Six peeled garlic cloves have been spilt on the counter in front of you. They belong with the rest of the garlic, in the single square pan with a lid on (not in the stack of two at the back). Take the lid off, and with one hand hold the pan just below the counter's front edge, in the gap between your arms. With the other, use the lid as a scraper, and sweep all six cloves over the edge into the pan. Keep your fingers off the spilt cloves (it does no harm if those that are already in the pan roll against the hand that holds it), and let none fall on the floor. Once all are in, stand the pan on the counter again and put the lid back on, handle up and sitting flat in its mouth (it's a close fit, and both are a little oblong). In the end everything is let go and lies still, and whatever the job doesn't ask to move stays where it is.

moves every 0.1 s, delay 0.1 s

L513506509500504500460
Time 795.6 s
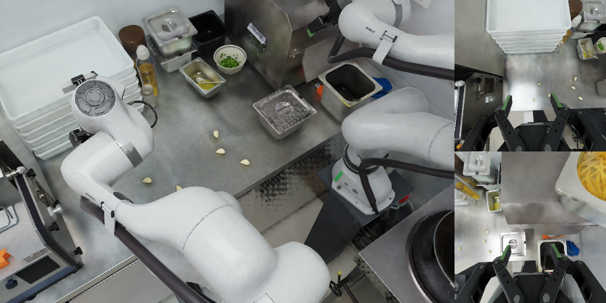C558 R580715500473589537584503554091e650666368 L426711398474588540583499555090e524667284

L526512518500509500460
L547521532501516500460
L563527543502522500460
L573531547503525500460
L577533548504526500465
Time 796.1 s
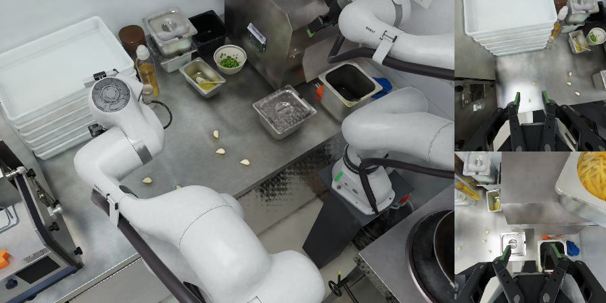C558 R580715500473589537584503554091e650666368 L438717407480588542590500543051e519667281

L577533546504526500475
L576533546504526500485
L575534546503527499495
L575534546502527499500
L575535546501526499500
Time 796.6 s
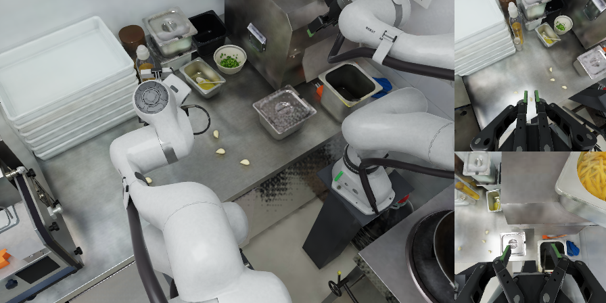C558 R580715500473589537584503554091e650666368 L467730424495586550599499512020e503663279

L576536547501526500500
L576537547500526500500
L577538547500526500500
L577538548500526500500
L576537550500526499500
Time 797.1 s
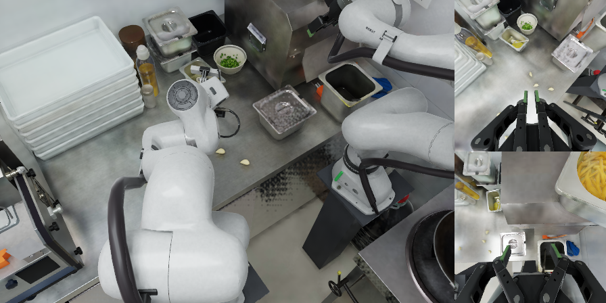C558 R580715500473589537584503554091e650666368 L495743438512585551598499479020e486649297

L575537552500526499500
L574538553500525500500
L573539554500525502500
L572539554501524503500
L551527544502518503500
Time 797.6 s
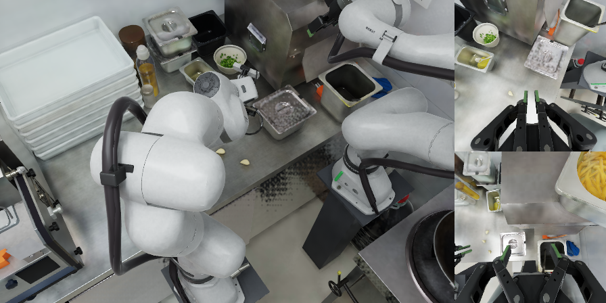C558 R580715500473589537584503554091e650666368 L524756452531585543586495448020e481641332

L552526546504518504500
L558526547504520503500
L568528549503524501500
L574532552503525501500
L562528547503521501500
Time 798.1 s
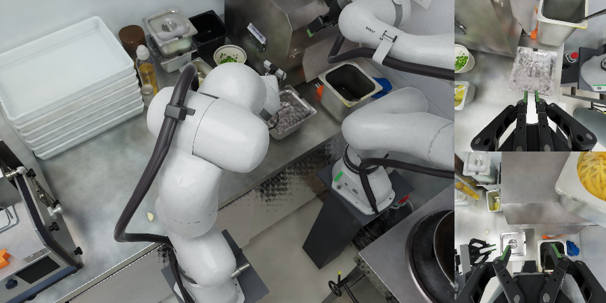C558 R580715500473589537584503554091e650666368 L545767464540584536570497429020e500644354

L549525539502516501500
L530516527501510500500
L516507518501506499500
L508500511501503498500
L506496507501502497500
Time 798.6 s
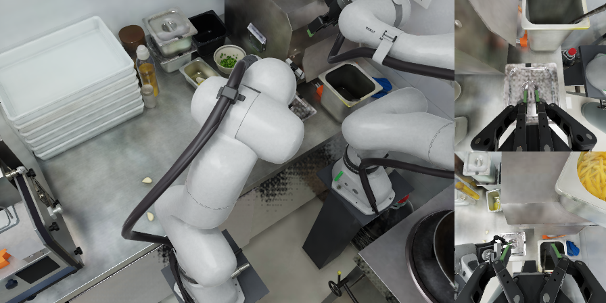C558 R580715500473589537584503554091e650666368 L559775474542585531558501419020e517652364

L506495504500502497500
L506496503500502497500
L505497502
L503498501
hold
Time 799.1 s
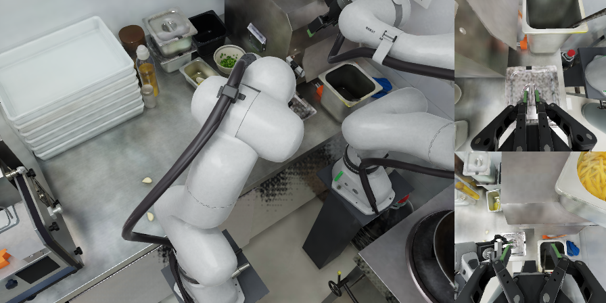C558 R580715500473589537584503554091e650666368 L560774475545584531557500418020e517652365

hold
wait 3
L501510500
L502519500
L502526500
L501529502
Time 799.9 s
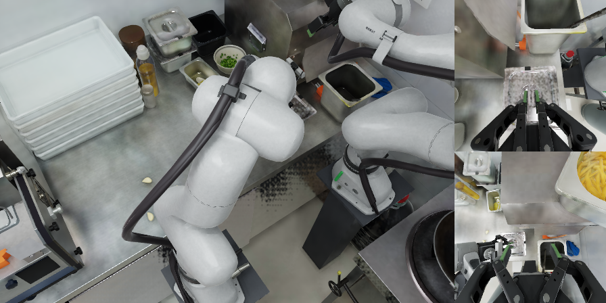C558 R580715500473589537584503554091e650666368 L561776475546583531557499418020e518653366

L500525503
L499519504
L499511504
L499506504
L499502503
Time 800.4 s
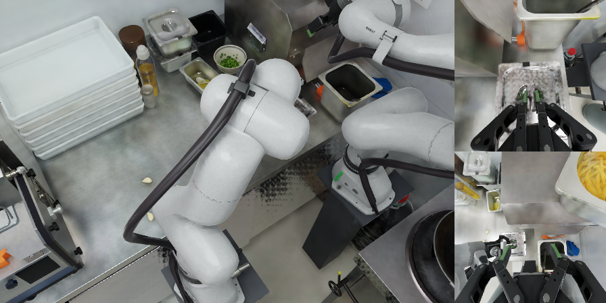C558 R580715500473589537584503554091e650666368 L561784474546584530556499417020e521656369

L499501502
L499501502
L499501501
L499501501
hold
L499501501500499501479
L499500501500499501479
L499499501500499501483
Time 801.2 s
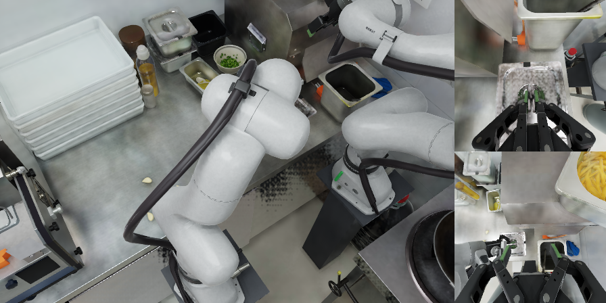C558 R580715500473589537584503554091e650666368 L561784475546584530556499417012e521657370

L499499501500499501492
L499499501500499501492
L499500501500499501492
L499489500
L500478500
L491466496
L484456490499500501492
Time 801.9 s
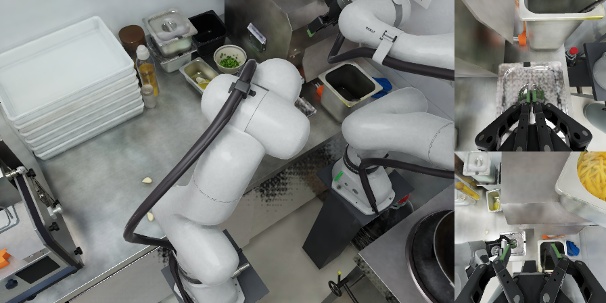C558 R580715500473589537584503554091e650666368 L561783476544585531557500418008e520656369

L461462476497500503492
L441472461495499504492
L425485448493499505492
L417492441492499506492
L416495437491499506492
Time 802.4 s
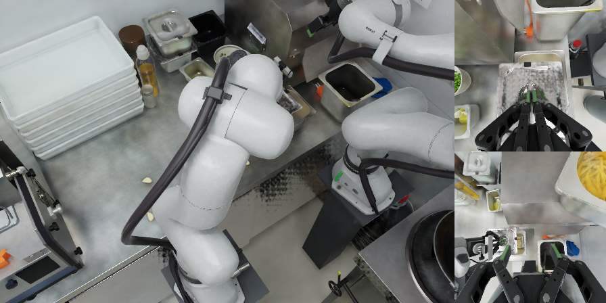C558 R580715500473589537584503554091e650666368 L543774473536589529558503418008e509649363

L417495437491500505492
L420494437492500504492
L422495437492500504492
L424496437492500503492
L426497438491500503492
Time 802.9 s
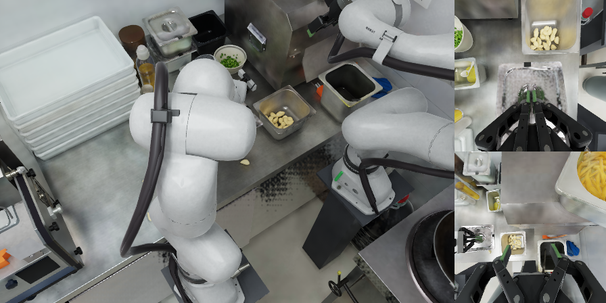C558 R580715500473589537584503554091e650666368 L509775457522595521559504419008e491643352

R492513493499500496460 L427498438491500503492
R484526486498501493460 L428499439491500503492
R472547475497502487460 L429501441491500504492
R463561468497502483461 L429503442491500504492
R457569465497502481471 L429505443491499505492
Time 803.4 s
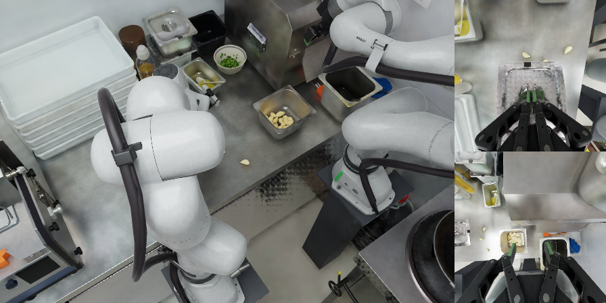C558 R576723495480592535584497554065e648665368 L476776440512599512559503420008e478641340

R455571464497503480480 L429507444491499505492
R453571463496503480489 L429508445491500505492
R451570462495503480500 L429509446491501505492
R448569460494503481500 L428509447491502505492
R445568457493503481500 L427510447491502506492
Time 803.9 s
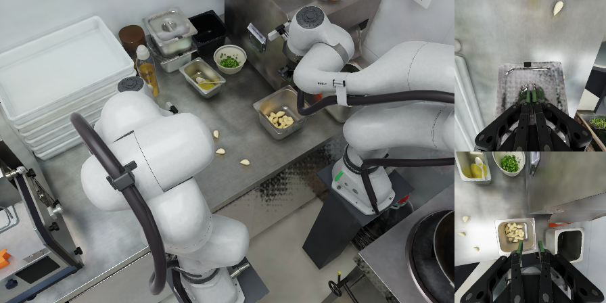C558 R562749479507594533582476552040e637655376 L445779424501600504562503422008e475641334

R442565456493503481500 L426512449490502506492
R442563457493503481500 L426512451490502507492
R451551466493503485500 L439510462491503506492
R460540474493504488500 L452509471492503505492
R473523486494504492500 L473506483495503503492
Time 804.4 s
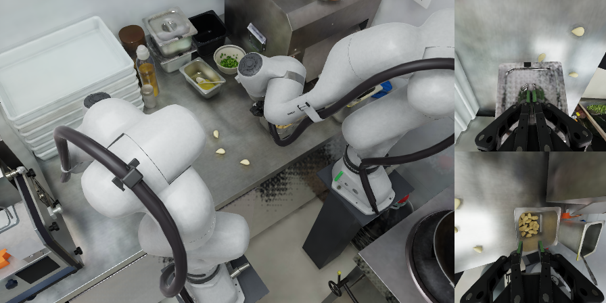C558 R546771463529591529575460552040e614643396 L418782407492600496563502422008e474641336

R483510495496503495500 L487505490496503501492
R490502500498503497500 L495503494497503500492
R495498503 L498502495498503499492
R498496503 L500501495498503499492
R499496503 L501501495498503499492
